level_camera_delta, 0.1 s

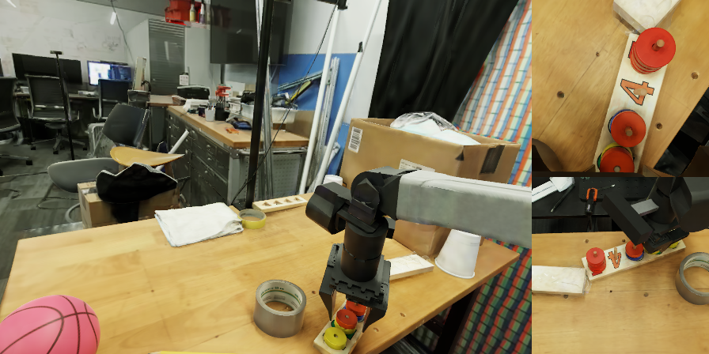R 177 373 390, 16 94 30, 92 -3 -39, 51. Camera 409, 3 32 95, 100 -10 0

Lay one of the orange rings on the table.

R498495503501500501499
